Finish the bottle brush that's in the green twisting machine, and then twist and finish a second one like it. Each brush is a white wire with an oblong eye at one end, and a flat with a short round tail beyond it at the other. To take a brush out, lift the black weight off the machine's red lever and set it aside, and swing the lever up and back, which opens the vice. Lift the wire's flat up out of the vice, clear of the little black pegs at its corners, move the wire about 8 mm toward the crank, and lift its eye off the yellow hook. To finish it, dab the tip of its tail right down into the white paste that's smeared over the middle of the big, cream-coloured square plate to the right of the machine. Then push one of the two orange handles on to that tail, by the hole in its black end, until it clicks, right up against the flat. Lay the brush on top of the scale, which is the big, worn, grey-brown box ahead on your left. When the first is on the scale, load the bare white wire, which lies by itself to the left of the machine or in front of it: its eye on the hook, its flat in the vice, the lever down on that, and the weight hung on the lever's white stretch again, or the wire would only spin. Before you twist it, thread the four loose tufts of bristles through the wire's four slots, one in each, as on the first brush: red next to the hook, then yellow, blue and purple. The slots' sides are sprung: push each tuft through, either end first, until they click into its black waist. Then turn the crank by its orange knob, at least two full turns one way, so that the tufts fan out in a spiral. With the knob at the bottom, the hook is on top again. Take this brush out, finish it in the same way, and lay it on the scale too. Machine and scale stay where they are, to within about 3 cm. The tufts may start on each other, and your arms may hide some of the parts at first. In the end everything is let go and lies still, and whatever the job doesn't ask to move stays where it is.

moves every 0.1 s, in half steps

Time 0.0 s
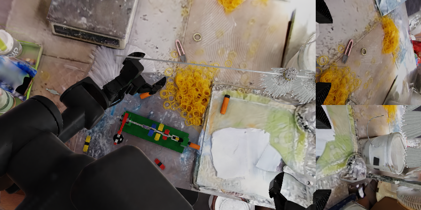C581 R609748235539558572589496455106e515700140 L500776332561557555566501425105e405705242

R484502503496492496460 L497494494503506506460
R470504508493486493460 L493488490506510513460
R433510518488470484460 L487478477511522527460e443478544
R408514524484458477460e520448433 L483474464515530538460e430472560
R375522529480446472460e534436427 L481464452519542545472
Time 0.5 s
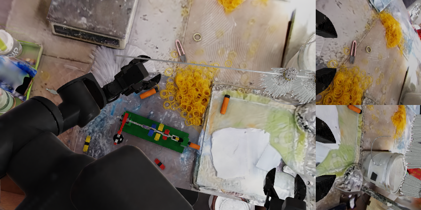C581 R595749239531559574595478478054e518694132 L496772327556566550549523416055e396701251

R360526532478438466470 L478464439520548549482
R349526536480434466482 L473466438520552549492
R349524536485434465493 L474474432517556549500
R351524535489432464500 L474478432516558548500
R350524533492432467500 L474480432515560546500
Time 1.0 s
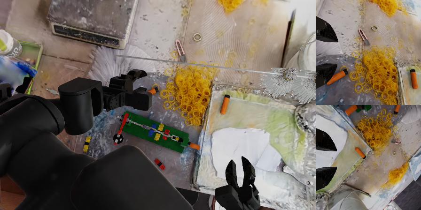C581 R560755248508563577577447536030e530683123 L487766312543581539490547412043e387690277

R352522533495434467500 L472484431512562543500
R355520536499434466500 L472486433511564542500
R372518532502440469500 L468490432508564541500
R390516527503448473500 L465492432506568540500
R424510520502464482500 L460496429504574540500
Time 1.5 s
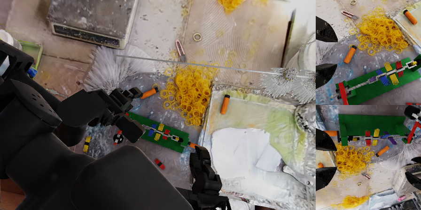C581 R529759256487565575532431565030e540686127 L480763295530592524431539439043e395681304

R448506514502476487500 L454498431502576541500
R478504509502490493500 L454504440501572537500e493468519
R491502502 L459504443500570533500e483472508
L458506444497568530500
L463506444493570525500
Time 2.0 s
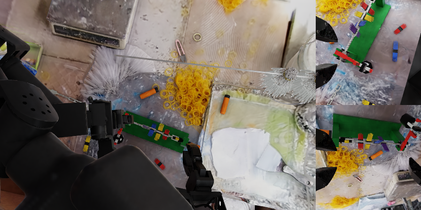C581 R524760257484564575524429566030e541688129 L469764278511599508401511498043e396673311

L468506453492562521500
L472506460492552518500
L480506475495536512500
L489506485497524508500
L496504493498512504500
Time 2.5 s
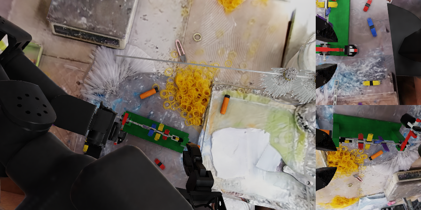C581 R524760257484564575524429566030e541688129 L464765269500600500406500533043e398670314

hold
hold
hold
L499508499
L499516496
L501532489
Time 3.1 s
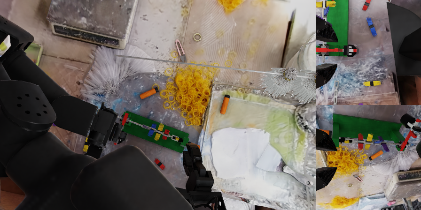C581 R524760257484564575524429566030e541688129 L464767269500600501406500534043e399672314

L502544485
L501552483500502500500
L501554486
L498548489
L497542494
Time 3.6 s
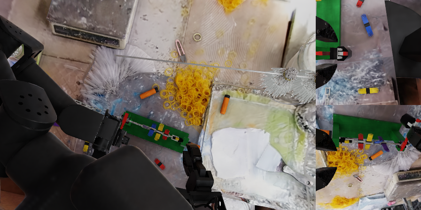C581 R524760257484564575524429566030e541688129 L465779266501600501406500535043e403679312

L497526497
L496516498
L497506497500500500460
L497502497500500500460
L497502497500500500467
